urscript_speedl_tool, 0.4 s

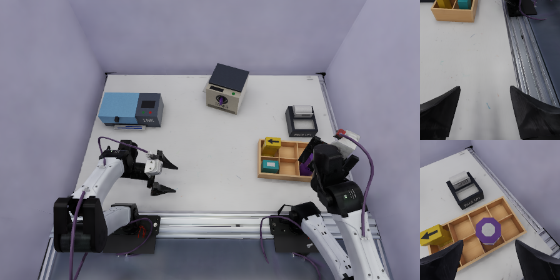R 364 739 328, 46 46 76, 85 2 -53, 85. L -135 841 291, 96 27 -3, -3 0 -100, 81. Camera 957, -1 88 47, 100 1 0

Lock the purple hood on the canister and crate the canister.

halt
